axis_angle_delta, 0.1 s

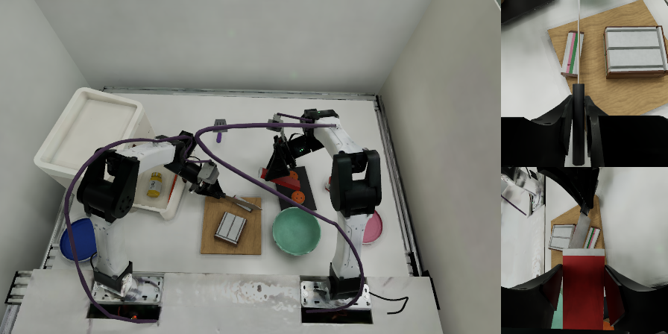R 336 -103 138, -24 88 -41, 78 -8 -62, 50. L 292 55 59, -33 -83 -45, -93 36 3, 14. Camera -89 -42 963, 47 0 -88, 3 -100 2

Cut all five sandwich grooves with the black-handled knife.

right position: 0.0 0.0 0.0; rotation: -0.55 0.74 -0.39 0.2; gripper: 3.5
left position: -0.7 0.2 4.6; rotation: -0.30 -0.95 0.00 1.3; gripper: 0.0
